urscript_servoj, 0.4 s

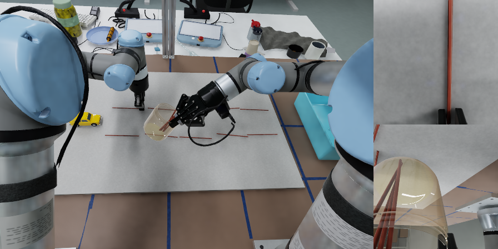R joints 91 -74 111 -94 -36 50, 429 -16 170, -33 80 -50, -92 -38 0, 4. L joints -101 -128 -90 -51 89 -100, 632 109 22, 1 0 -100, 100 -3 1, 12. Camera 4 2 711, 61 -9 -79, -5 -100 7
servoj([1.5884, -1.2898, 1.9350, -1.6343, -0.6199, 0.8752]) # right
rq_move(243) # right
servoj([-1.7658, -2.2266, -1.5727, -0.8941, 1.5505, -1.7431]) # left
rq_move(221) # left

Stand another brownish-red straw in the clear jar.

rq_move(255) # right
servoj([-1.7648, -2.2077, -1.5673, -0.9264, 1.5526, -1.7422]) # left
rq_move(255) # left
